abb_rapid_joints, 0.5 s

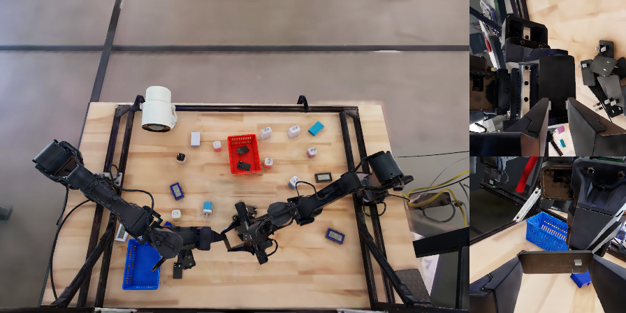R joints 19 112 50 51 -2 -20, -174 29 146, -35 92 -18, 85 39 34, 50. L joints -35 93 48 13 -33 82, -167 56 160, 4 -90 -43, 17 43 -89, 14. Camera -302 15 1041, 41 -1 -91, 0 -100 1
T_ROB_R: MoveAbsJ [19.3,111.7,49.7,51.0,-2.2,-20.1], vmax, fine, tool0;
T_ROB_R: g_MoveTo 49.5;
T_ROB_L: MoveAbsJ [-34.7,92.9,47.8,13.3,-33.3,82.2], vmax, fine, tool0;
T_ROB_L: g_MoveTo 14.2;

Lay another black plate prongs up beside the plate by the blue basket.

T_ROB_R: MoveAbsJ [19.1,111.7,49.7,51.0,-2.5,-20.1], vmax, fine, tool0;
T_ROB_R: g_MoveTo 63.9;
T_ROB_L: MoveAbsJ [-34.7,93.0,47.8,13.6,-33.3,82.2], vmax, fine, tool0;
T_ROB_L: g_MoveTo 7.2;
